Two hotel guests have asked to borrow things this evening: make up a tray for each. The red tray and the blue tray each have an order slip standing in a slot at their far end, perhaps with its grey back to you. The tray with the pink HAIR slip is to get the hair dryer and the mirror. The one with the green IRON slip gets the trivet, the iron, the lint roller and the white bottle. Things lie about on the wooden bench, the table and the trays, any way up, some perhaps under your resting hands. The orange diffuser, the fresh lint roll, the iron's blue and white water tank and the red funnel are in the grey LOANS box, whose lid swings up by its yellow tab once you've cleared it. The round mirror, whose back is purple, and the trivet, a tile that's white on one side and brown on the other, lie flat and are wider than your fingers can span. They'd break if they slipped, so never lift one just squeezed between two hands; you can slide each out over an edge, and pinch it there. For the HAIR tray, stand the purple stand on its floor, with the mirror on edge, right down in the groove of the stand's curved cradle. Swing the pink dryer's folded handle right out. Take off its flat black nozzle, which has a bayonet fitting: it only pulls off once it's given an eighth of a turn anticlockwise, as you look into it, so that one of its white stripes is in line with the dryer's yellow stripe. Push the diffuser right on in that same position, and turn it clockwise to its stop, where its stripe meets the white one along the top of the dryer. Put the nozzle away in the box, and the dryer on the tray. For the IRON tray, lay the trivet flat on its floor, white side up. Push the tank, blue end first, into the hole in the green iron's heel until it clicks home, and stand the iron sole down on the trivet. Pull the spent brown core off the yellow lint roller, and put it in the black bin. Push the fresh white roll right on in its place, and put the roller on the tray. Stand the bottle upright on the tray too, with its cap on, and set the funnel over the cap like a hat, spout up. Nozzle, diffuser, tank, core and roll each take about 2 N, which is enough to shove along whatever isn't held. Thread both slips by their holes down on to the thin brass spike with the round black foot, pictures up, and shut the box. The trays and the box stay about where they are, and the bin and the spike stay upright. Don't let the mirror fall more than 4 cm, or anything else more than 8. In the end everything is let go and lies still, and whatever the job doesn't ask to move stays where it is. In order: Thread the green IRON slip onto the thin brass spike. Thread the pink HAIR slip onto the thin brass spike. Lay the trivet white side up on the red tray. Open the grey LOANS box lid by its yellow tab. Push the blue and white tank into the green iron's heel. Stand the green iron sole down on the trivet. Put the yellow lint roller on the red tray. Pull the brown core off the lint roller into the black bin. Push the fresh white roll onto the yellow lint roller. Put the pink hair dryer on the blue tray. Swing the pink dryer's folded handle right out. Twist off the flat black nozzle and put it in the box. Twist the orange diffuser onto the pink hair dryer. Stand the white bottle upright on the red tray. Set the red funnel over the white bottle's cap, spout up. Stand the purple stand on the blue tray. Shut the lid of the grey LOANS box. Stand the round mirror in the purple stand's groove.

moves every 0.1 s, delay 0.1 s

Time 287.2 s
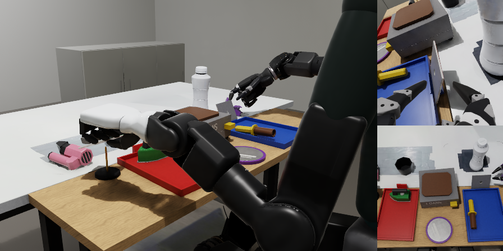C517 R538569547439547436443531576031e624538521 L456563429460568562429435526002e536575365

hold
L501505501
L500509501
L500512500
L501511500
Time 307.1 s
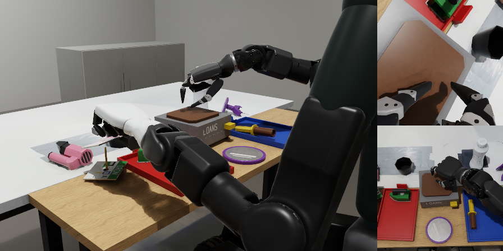C517 R499561497452587488413453512024e600543508 L462564437466562571455423545002e530571353

L501511500
L502509501501500500500
L502508502
L503509502501500501500
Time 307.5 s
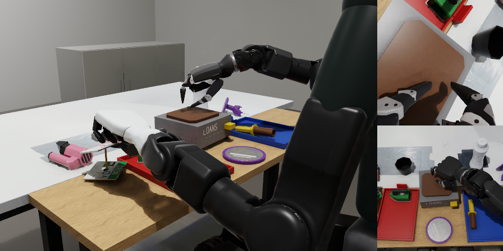C517 R499561497452587488413453512024e600543508 L461567437464561571456422544002e532571353

L503509502
L502508501e500499498
L501503501e498499497
hold
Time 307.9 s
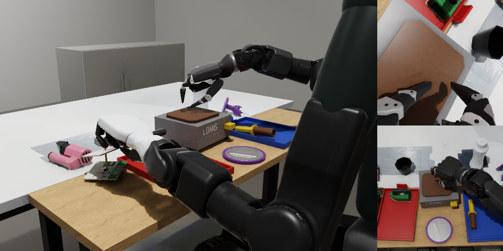C517 R499561497452587488413453512024e600543508 L463570438464560571457421544002e533572353

hold
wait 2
L500505500
L500511500
L500514500
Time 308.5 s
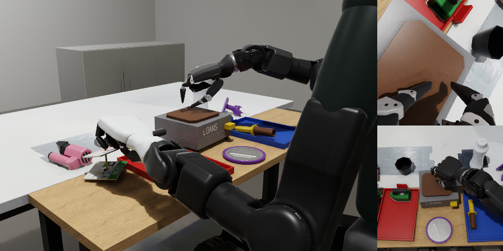C517 R499561497452587488413453512024e600543508 L462571437463559572457421544002e532571353

L502513500
L502511501
L502510501
L502510501
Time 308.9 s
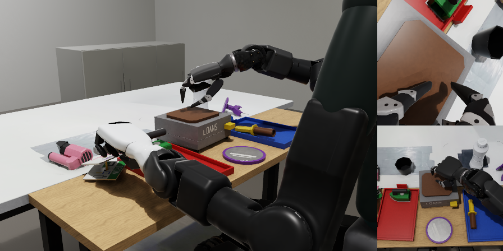C517 R499561497452587488413453512024e600543508 L462575437463559571457421543002e533572353

L502509501
L502508501
L502505502
L502503501
